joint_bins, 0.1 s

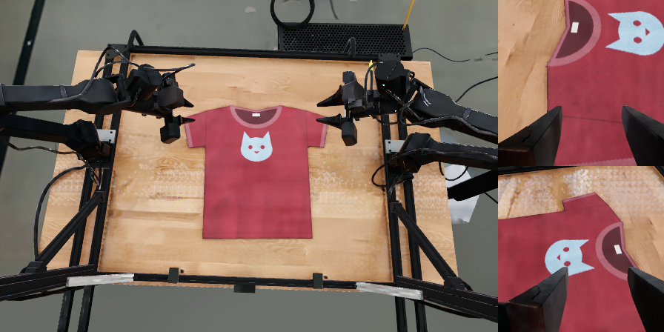R joints -31 48 29 -13 -25 -11, 87 -186 184, 4 87 -49, 99 -8 -7, 40. L joints 23 63 30 -13 8 11, 99 174 123, 15 -70 -70, -98 -17 -4, 40. Camera -253 -2 913, 25 0 -97, 4 -100 1

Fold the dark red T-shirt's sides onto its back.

127 136 133 124 129 125 129 128 134 133 125 126 127 126
